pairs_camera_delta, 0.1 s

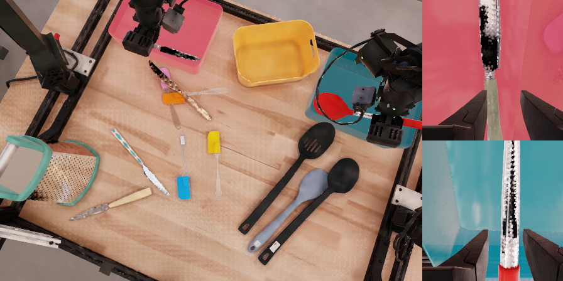R 423 -55 653, 37 28 88, 34 -93 16, 24. L -149 -263 700, -7 27 96, -33 90 -28, 24. Camera 700, 0 -17 -99

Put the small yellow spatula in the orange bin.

R: position x=+0 y=-2 z=-12 rotation rx=+0.3 ry=-1.5 rz=+0.2 grip=+1 | L: position x=+17 y=+25 z=-59 rotation rx=+0.2 ry=+2.0 rz=+7.5 grip=+1
